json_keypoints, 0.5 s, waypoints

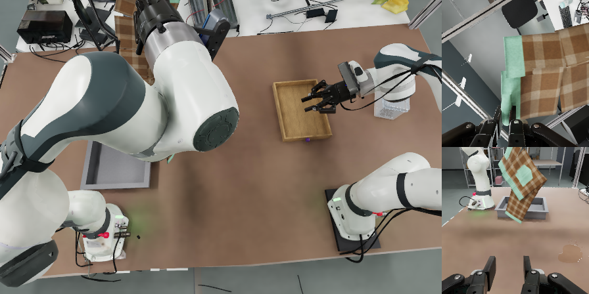R 334 -328 311, -8 91 -41, 100 9 0, 40. L 289 146 856, 93 34 -12, -28 47 -84, 12. Camera -183 30 1201, 38 -2 -92, -8 -100 -1
{"right": {"points": [344.0, -436.7, 360.2, 304.4, -330.3, 311.1, 363.9, -325.0, 311.1]}, "left": {"points": [177.0, 105.2, 870.7, 284.4, 153.6, 843.0, 293.3, 138.6, 869.5]}}

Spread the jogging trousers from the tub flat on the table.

{"right": {"points": [344.1, -436.9, 360.3, 304.5, -330.5, 311.2, 364.0, -325.2, 311.1]}, "left": {"points": [175.1, 53.1, 874.8, 286.1, 96.4, 857.4, 290.8, 86.6, 874.4]}}
